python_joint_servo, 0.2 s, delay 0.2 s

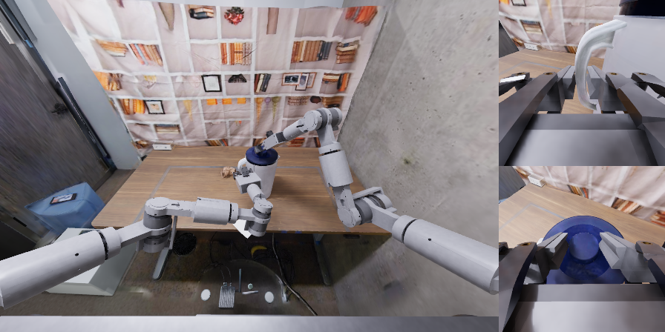R joints 156 -94 -85 -72 9 90 -6, 786 -61 302, 62 36 -70, 50 -87 -1, 47. L joints 23 109 -1 -45 -1 92 -112, 747 43 200, 90 26 -35, 28 -96 3, 16. Torso joints 29. Base. Camera 102 1 755, 77 0 -63, 0 -100 0
right.servo_j([2.729, -1.637, -1.482, -1.260, 0.157, 1.578, -0.099])
right.gripper.move(0.047)
left.servo_j([0.410, 1.909, -0.025, -0.784, -0.016, 1.613, -1.949])
left.gripper.move(0.016)
torso.move(0.029)
base.move(0.000, 0.000, 0.000)

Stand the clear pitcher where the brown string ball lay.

right.servo_j([2.710, -1.639, -1.487, -1.256, 0.154, 1.556, -0.098])
right.gripper.move(0.003)
left.servo_j([0.410, 1.908, -0.024, -0.784, -0.017, 1.615, -1.945])
left.gripper.move(0.000)
